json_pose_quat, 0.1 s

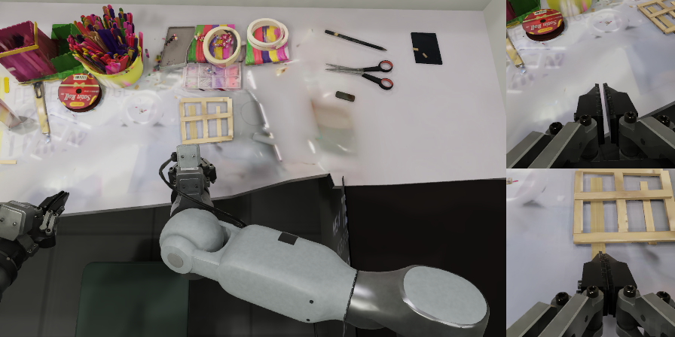R 625 82 31, 72 6 -69, 9 -100 1, 4. L 505 311 121, 76 -20 -62, -26 -97 0, 3. Camera 322 -13 854, 31 -4 -95, -1 -100 4
{"right": {"position": [0.625, 0.082, 0.031], "rotation": [0.014, -0.919, -0.043, -0.392], "gripper": 0.004}, "left": {"position": [0.505, 0.311, 0.121], "rotation": [0.057, 0.891, -0.118, 0.434], "gripper": 0.003}}

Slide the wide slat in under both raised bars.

{"right": {"position": [0.624, 0.082, 0.033], "gripper": 0.030}, "left": {"rotation": [0.057, 0.891, -0.118, 0.435]}}
